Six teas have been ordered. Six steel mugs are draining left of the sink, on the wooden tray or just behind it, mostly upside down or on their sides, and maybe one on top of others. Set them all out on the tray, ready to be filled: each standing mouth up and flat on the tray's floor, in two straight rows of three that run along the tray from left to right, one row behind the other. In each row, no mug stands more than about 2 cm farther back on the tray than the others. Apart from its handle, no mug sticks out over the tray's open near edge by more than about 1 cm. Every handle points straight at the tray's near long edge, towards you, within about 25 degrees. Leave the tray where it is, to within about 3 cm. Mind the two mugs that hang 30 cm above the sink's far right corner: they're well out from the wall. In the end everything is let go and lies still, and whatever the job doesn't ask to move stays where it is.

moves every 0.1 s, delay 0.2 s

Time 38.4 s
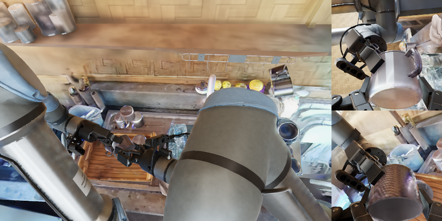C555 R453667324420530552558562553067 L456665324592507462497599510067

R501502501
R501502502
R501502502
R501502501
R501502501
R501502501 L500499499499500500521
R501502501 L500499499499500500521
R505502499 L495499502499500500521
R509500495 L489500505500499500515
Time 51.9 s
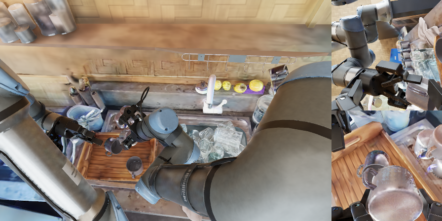C555 R453685341445580526554511583067 L433667330593509464497599517088

R494486495510497515490 L502504504502500500500
R494487495510496514490 L503504504
R496491496506497509490 L502503503
R497492497506498508490 L502503503
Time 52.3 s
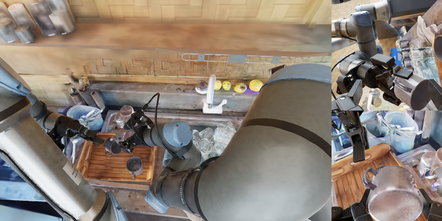C555 R450679339428562533548509587067 L433668331593510464497598519088

R497491497506498509490 L501503503
R496491497507498510490 L501503503
R496490496508497511490 L503499506501500500500
R495488496509497513490 L506495509
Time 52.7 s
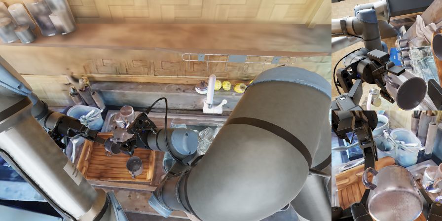C555 R449676338421550535544507589067 L434669332593510464497598519088

R494486494510496515490 L508492512
R494485495510496515490 L507491512
R494484495511496515490 L507491513
R494484495511496516490 L507491512
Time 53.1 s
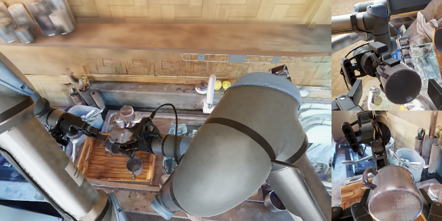C555 R447672336413534536540505592067 L436667335593510464497598519088

R496490497507498510490 L505494508
R499496499503499505490 L502497504
hold
hold
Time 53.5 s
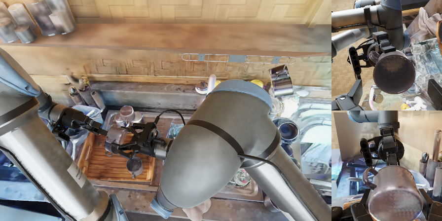C555 R445667335408516535536500593067 L438664338593510464497598519088

hold
hold
L512502495500501499500
L532505485499502498500
L540506480499502497500
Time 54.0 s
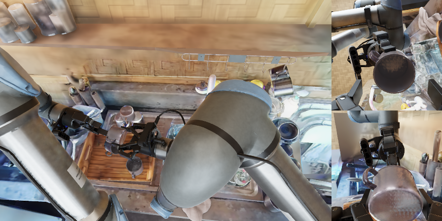C555 R445667335408515535536500593067 L438664338593510464497598519088

L526503487
L507501496
hold
hold
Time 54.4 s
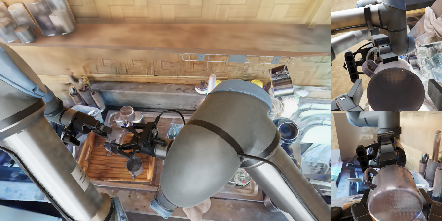C555 R445667335408515535536500593067 L448666333592507463500598518088

hold
L500500500500500500484
L500500500500500500484
L499500500500500500460
L499500500500500500464
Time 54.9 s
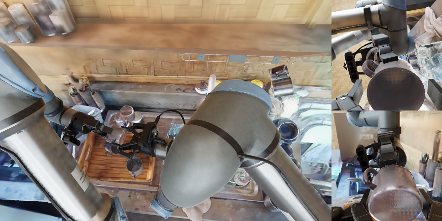C555 R445667335408515535536500593067 L448666333592507462500598518073

L499500500500500500465
L500500500500500500470
L500500500500500500470
L500500500500500500470
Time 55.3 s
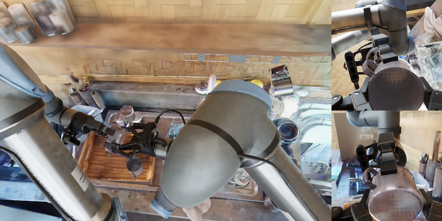C555 R445667335408515535536500593067 L448666333592507463500598518066

R500500500500500500521
R500500500500500500521
R505500498500500500521 L494501502
R511499496500500500514 L489501503
R515498494 L486505502503501505490
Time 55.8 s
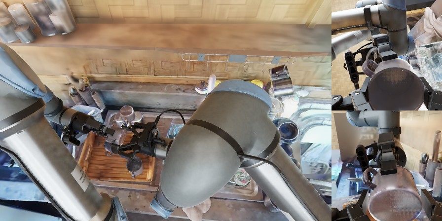C555 R445667335408515535536500593079 L448666333592507462500598518066

R515495494 L487508499506502509490
R515495494 L487510497508503513490
R515495495 L488510495508503513490
R515495495 L489511494509503514490
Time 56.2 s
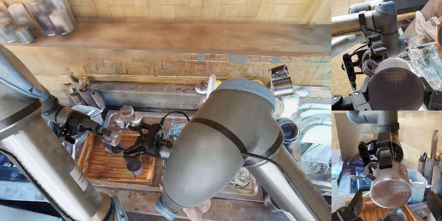C555 R451666333408516535536501593087 L442668334590518461491597525066

R514494496 L491511495508503512490
R512494497 L490511495508503512490
R511495499 L490511495508503513490
R509495499 L491511494508503513490
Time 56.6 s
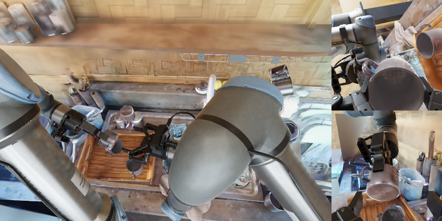C555 R456665331408516535536501593087 L439672332585534461479592534066

R509495499 L491511494508503513490
R509495499 L491512494508503513490
R509495500 L491511494508503512490
R510495499 L491511495508503512490
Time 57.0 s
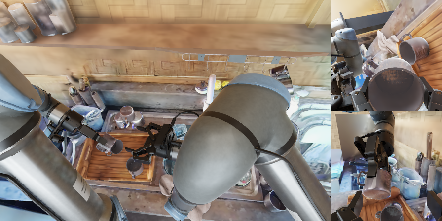C555 R459664331408516535536501593087 L435676330577552462466583544066

R510495499 L491511495508503513490
R510496499 L491510495508503513490
R509495499 L491511494508503513490
R510495499 L491511494508503513490
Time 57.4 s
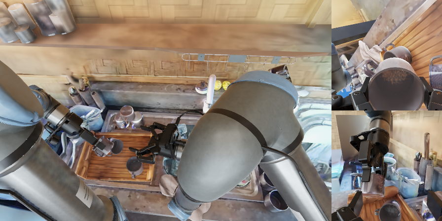C555 R463663331408516535536501593087 L431681328564569466454570555066

R509495499 L492511495508503512490
R509495499 L491510495508503512490
R509495499 L491511495508503512490
R509495499 L491511495508503512490
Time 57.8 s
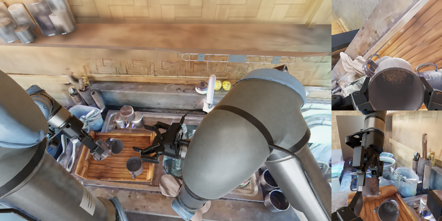C555 R466662331408516535536501593087 L427684327553580471447558562066

R509495499 L491511495508503512490
R509495499 L490511495508503513490
R510495499 L491510494508503513490
R510495499 L491511495508503513490
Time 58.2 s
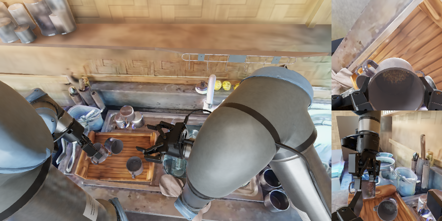C555 R469661330408516535536501593087 L423688325539589478442542569066

R510495499 L491511495508503513490
R509495499 L491511496508503512490
R509496499 L493512496508503512490
R509495499 L494514496508504513490
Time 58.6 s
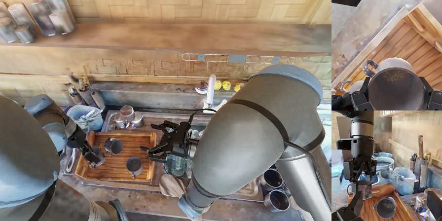C555 R473660330408515535536501593087 L420692324522596486439525575066

R509495500 L495514496508503513490
R509495499 L497514498505502509490
R509496499 L499515498503501504490
R510496499 L500517499501501502490
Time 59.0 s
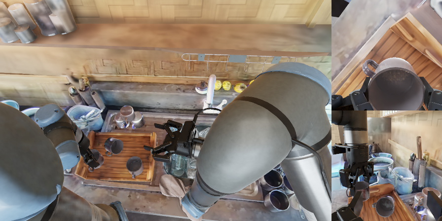C555 R476659330408515535536501593087 L417697323507600496439507579066

R509495499 L500518498502501502490
R510495499 L500518499501501503490
R509495499 L501518498501501502490
R510496499 L501517499501501502490
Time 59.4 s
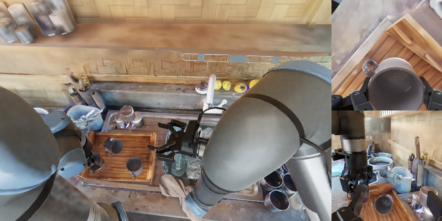C555 R479658330408515535536501593087 L416702322503600498440503580066

R509496499 L501513498
R509495499 L501509499
R509495499 L501504499500500500514
R509496499 L501502499500500500513
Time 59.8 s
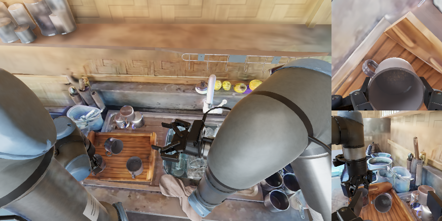C555 R483657330408515535536501593087 L416708322500600500440500580066

R510496499 L501500499500500500513
R509495499 L501500499500500500509
R510495499 L501495499
R510496499 L501491499
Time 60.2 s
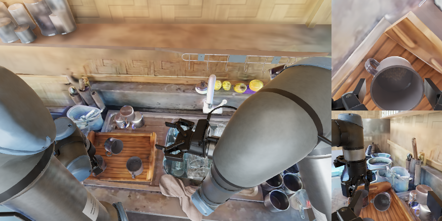C555 R486656329408515535536501593087 L416708322500600500440500580079

R510496499 L501488499
R510494499 L500487500
R512491499 L500485500
R514489499 L500483501
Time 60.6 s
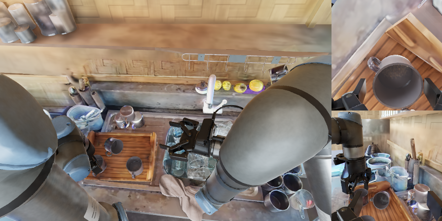C555 R490655329408515535536501593087 L416705322500600500440500580079

R514489499 L500483501
R513490499 L500483501
R513490498 L501484500
R508494499 L501490500
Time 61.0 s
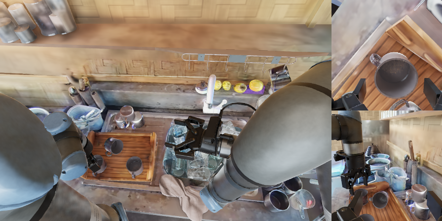C555 R494651329408515535536501593087 L416699322500600500440500580079

R504496499 L501496500
hold
hold
hold
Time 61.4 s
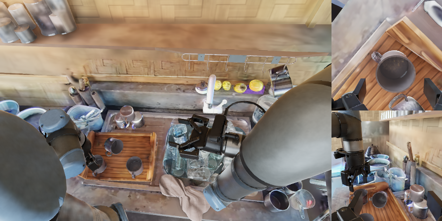C555 R497649329408515535536501593087 L416696322500600500440500580079

L500500501499503501500
L501500504496512504500
L503500508491525508500
L507499514487538512500
L511496521484547516500
L517493529481554518500
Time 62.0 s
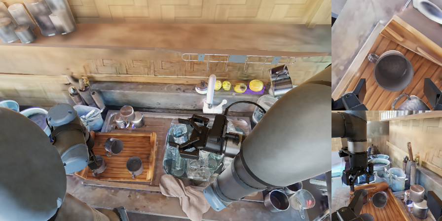C555 R497649329408515535536500593087 L417696324493600494457503590079

L524489535479558520500
L532486540478560521500
L541483542478558522500
L546482541480552521500
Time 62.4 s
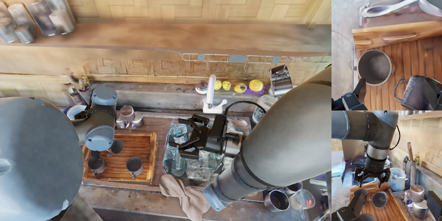C555 R497649329408515535536500593087 L423693335463592486520523595079

L547483536483544519500
L541487527487534515500
L528492516491521511500
L513497506496509505500
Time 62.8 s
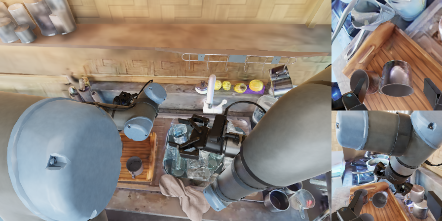C555 R497649329408515535536500593087 L441686350433574501563556554079

L503499501
hold
hold
hold
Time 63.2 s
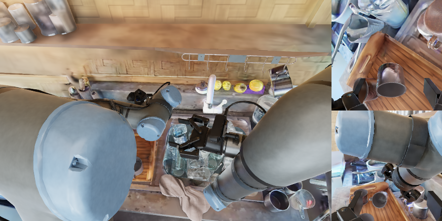C555 R497649329408515535536500593087 L444685352430571503564560548079

L497501499501500499500
L495503498502499499500
L493504497503498498500
L494504498503498499500
L494503498503499498500
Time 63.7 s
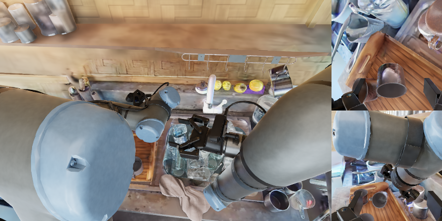C555 R497649329408515535536500593087 L443686352431572504564559549079

L495503498503499499500
L496502498
L497502499
L497502499
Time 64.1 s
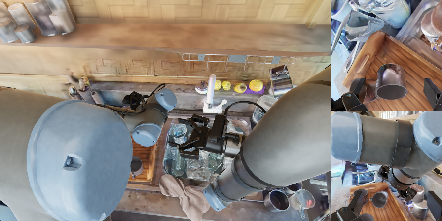C555 R497649329408515535536500593087 L441687351432573506565556552079

L497503499501499500500
L497504498
L497504498
L497504498
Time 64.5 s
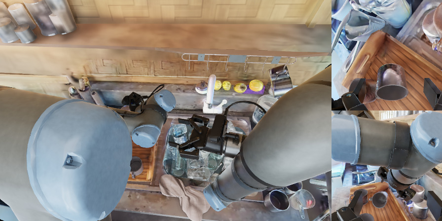C555 R497649329408515535536500593087 L441688351432573506564555553079

L497503499500500499500
L497503499
L497503499
L498502499501500500500
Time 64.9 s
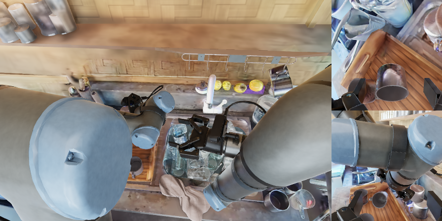C555 R497649329408515535536500593087 L440689350432573506564555553079

L498502499
L498503498
L498503499501499500500
L497503498
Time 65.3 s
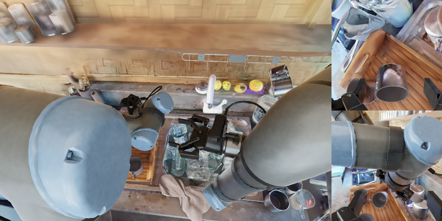C555 R497649329408515535536500593087 L439689350433574507565554554079

L497502499
L498502499
L499501500
L499501499
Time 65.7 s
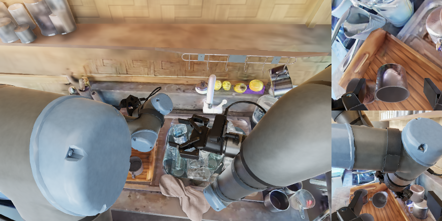C555 R497649329408515535536500593087 L439690350433574507564553555079

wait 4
L497506498
L495511496
L493515494
L493514494
L493514494
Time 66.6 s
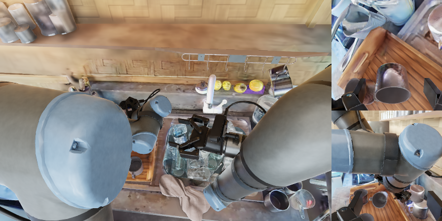C555 R497649329408515535536500593087 L437692349433574507564553555079

L494513494
L494514494
L493514494
L493514494
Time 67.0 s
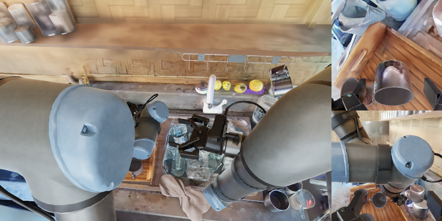C555 R497649329408515535536500593087 L435697346433574507564553555079

L493514494
L493514494
L493513495
L494512495
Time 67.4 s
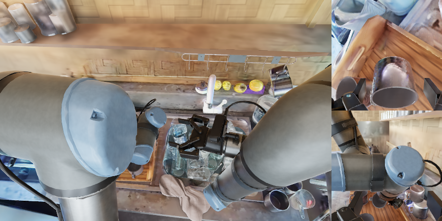C555 R497649329408515535536500593087 L432702344433574507564553555079

L496509497
L498506497
L499503499
L499502499
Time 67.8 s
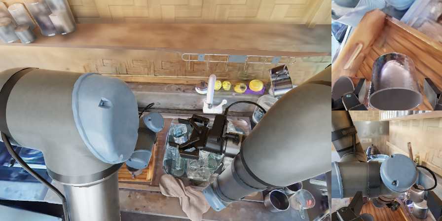C555 R497649329408515535536500593087 L431706343433574507564553555079

hold
L500500500500500500460
L500500500500500500460
L500500500500500500460
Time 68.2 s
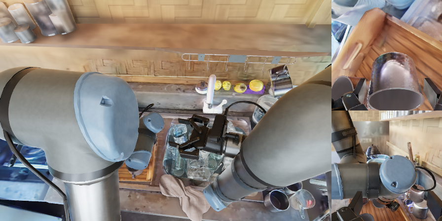C555 R497649329408515535536500593087 L430707343433574507564553555079

L500500500500500500471
L503494502500500500471
L505489504500500500471
L508485506
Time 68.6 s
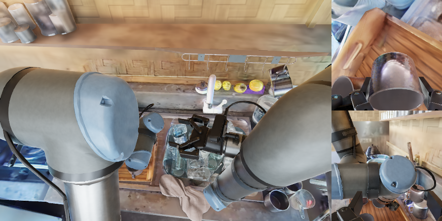C555 R497649329408515535536500593087 L430707343433574507564554555066

L508485507
L508485507
L507485507
L505490504
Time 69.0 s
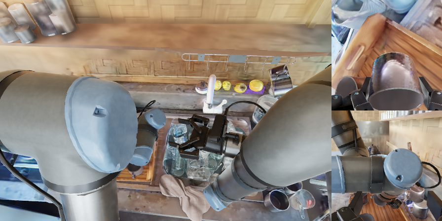C555 R497649329408515535536500593087 L433702345433574507564554555066

L503495502
hold
hold
hold
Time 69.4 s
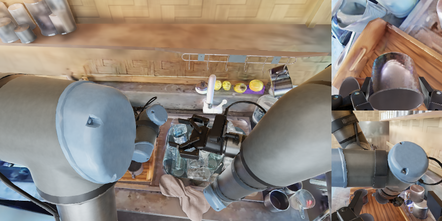C555 R497649329408515535536500593087 L434700345433574507564554555066

L501494499498498494490
L501490498496496488490
L501489493494494483490
L501493489494494483490
L501496485494494484490
L501498483494494484490
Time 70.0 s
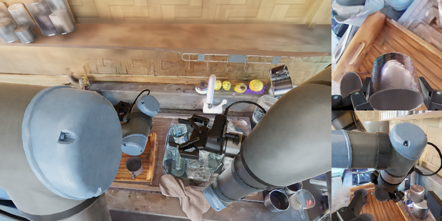C555 R497649329408515535536500593087 L435697344444583500569547556066

L501500483494494484490
L501500483494494484490
L501500484494494484490
L501500483494494484490
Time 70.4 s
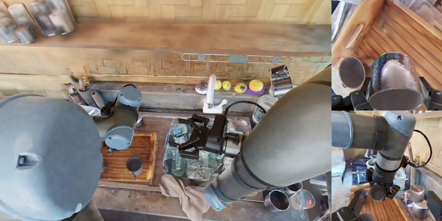C555 R497649329408515535536500593087 L435696338463592490573536558066

L501501483494494484490
L501501483494494484490
L502500484494494484490
L502500484494494483490
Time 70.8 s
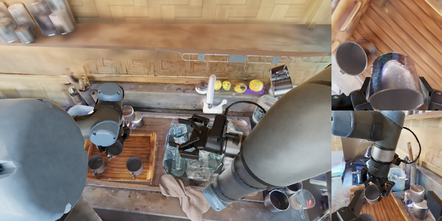C555 R497649329408515535536500593087 L436696332483597481575525561066

L502501483494494484490
L501501483495494484490
L501503484495494484490
L501505485494494483490
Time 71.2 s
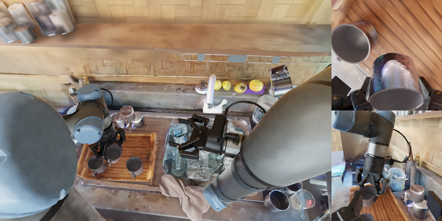C555 R497649329408515535536500593087 L437696326505596473574515566066

L502510488494494483490
L502513490494494484490
L501515495496496489490
L500516496497498494490
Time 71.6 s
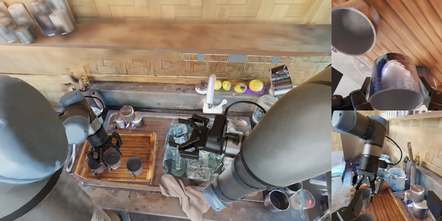C555 R497649329408515535536500593087 L437698321527591468571504571066

L500517499
L500517500499499498490
L500517499
L500513499
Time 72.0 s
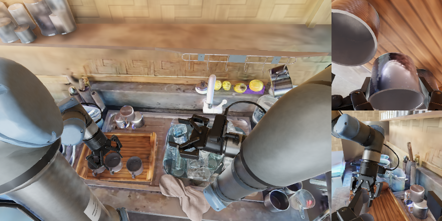C555 R497649329408515535536500593087 L438704320534588466569501572066

L499509500
L500504499500500499514
L500502499500500499513
L500501499500500499513
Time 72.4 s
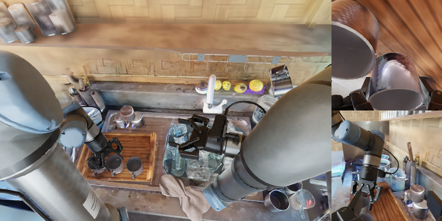C555 R497649329408515535536500593087 L438708320536587466569501573066

L500501499500500500508
L500495499
L500488499
L500483500
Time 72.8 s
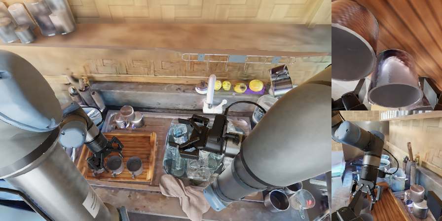C555 R497649329408515535536500593087 L438708320536587466569500573079

L499483501
L499483501
L499483501
L499483501
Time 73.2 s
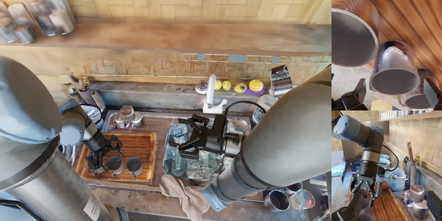C555 R497649329408515535536500593087 L438703320536587466569500573079

L499483501
L499483501
L499484501
L499490501
